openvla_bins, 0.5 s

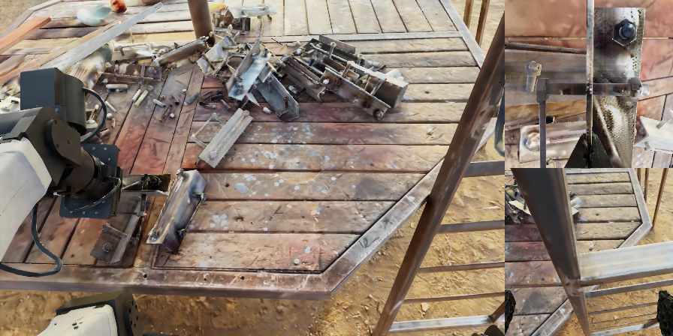R 333 -99 392, 12 -27 95, 99 6 -11, 94. L -222 38 562, -5 25 97, 3 -97 25, 3. Camera 561, -7 -65 -76

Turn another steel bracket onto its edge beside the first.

128 128 128 128 128 128 255 131 129 128 125 126 139 0
